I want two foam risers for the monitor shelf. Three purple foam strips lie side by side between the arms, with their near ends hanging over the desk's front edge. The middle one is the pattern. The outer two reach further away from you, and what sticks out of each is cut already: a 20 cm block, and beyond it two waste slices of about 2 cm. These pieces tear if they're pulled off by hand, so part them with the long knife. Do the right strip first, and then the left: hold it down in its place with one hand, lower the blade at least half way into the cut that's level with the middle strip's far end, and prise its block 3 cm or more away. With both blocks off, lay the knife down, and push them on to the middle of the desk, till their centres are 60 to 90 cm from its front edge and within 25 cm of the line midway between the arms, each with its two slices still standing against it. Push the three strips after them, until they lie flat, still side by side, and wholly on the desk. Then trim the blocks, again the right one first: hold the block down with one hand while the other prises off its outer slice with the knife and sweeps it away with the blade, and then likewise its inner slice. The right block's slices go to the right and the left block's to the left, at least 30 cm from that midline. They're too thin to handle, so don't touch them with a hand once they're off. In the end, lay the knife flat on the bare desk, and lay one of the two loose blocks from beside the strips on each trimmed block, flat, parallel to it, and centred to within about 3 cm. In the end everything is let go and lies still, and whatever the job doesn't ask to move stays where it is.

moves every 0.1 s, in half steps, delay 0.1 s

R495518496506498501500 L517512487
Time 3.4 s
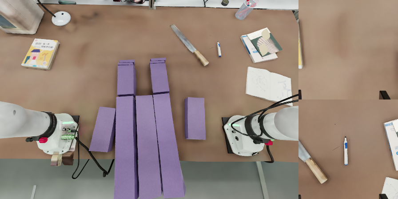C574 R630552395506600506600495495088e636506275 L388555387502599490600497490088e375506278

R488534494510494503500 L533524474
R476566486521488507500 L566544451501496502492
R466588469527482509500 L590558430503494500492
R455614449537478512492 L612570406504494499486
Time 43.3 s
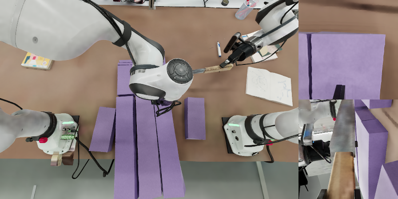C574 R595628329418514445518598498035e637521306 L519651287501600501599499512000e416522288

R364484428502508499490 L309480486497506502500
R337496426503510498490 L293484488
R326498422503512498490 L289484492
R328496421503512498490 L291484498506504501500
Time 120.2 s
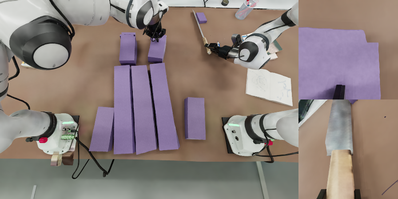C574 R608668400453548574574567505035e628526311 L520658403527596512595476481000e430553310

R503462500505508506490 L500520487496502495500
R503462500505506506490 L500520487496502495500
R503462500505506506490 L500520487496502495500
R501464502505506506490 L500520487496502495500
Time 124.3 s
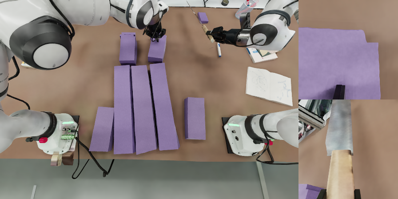C574 R598641396439551561568573508035e632512290 L520658403527596512595476480000e430553310

R561468435483452533490 L500520487495502496500
R556468444480452533490 L500520487495502496500
R541476461476450531490 L500520487495502496500
R532486480472448529490 L500520487495502496500
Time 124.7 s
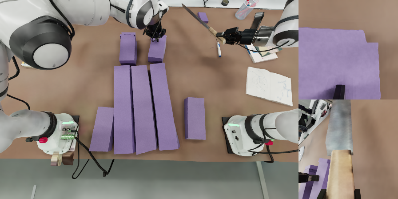C574 R608635388419541541551584517035e640513293 L520658403527596512595476480000e430553310

R521496501468444524490 L500520487495502496500
R517504515464442523490 L500520487495502496500
R510508525462442519490 L500520487495502496500
R504508532461442518490 L500520487495502496500
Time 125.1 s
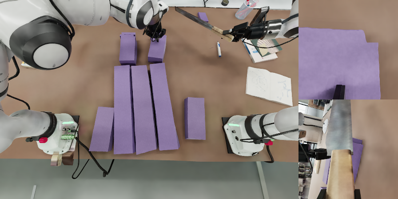C574 R611631388408534518537591517035e644519303 L520658403527596512595476480000e430553310

R494506538461442515490 L500520487495502496500
R486504544459440512490 L500520487495502496500
R474502548459440509490 L500520487495502496500
R466500551459442506490 L500520487495502496500
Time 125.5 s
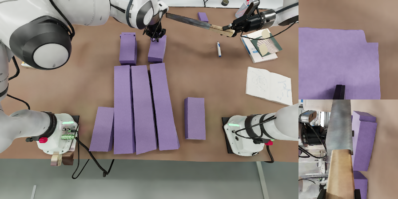C574 R609629395404524485523597508035e647537320 L520658403527596512595476480000e430553310

R471510545467450503490 L500520487495502496500
R477520536473458501490 L500520487495502496500
R492536519482470496490 L500520487495502496500
R503546508488480497490 L500520487495502496500
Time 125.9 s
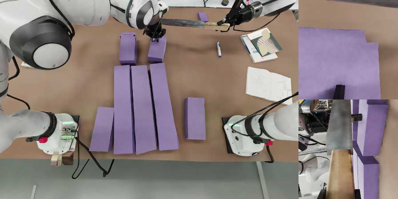C574 R603631401408517464518598500035e648554330 L520658403527596512595476480000e430553310

R510534500491488495490 L500520487495502496500
R512516496492490496490 L500520487495502496500
R509500493494492495490 L500520487495502496500
R505490494494492495490 L500520487495502496500
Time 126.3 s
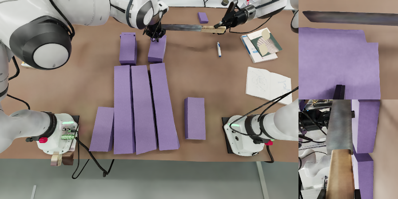C574 R603636402409516462518598499035e648562333 L520658403527596512595476480000e430553310

R504490492494492495490 L500520487495502496500
R501492492494492495490 L500520487495502496500
R501494492495494496490 L500520487495502496500
R501498494 L500520487495502496500
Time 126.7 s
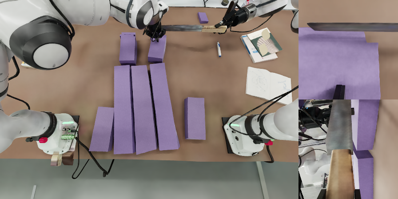C574 R604635401410517459520598498035e649562333 L520658403527596512595476480000e430553310

L500520487495502496500
L500520487495502496500
L500520487495502496500
L500520487496502495500
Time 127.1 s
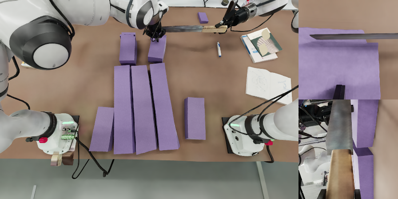C574 R604635401411517458521598497035e649562333 L520658403527596512595476480000e430553310

L500520487495502496500
L500520487495502496500
L500520487495502496500
L500520487495502496500
L500520487495502496500
R496502505 L500520487495502496500
R492506509498500497490 L500520487495502496500
R492512509 L500520487495502496500
R493518508 L500520487495502496500
R495524506 L500520487495502496500
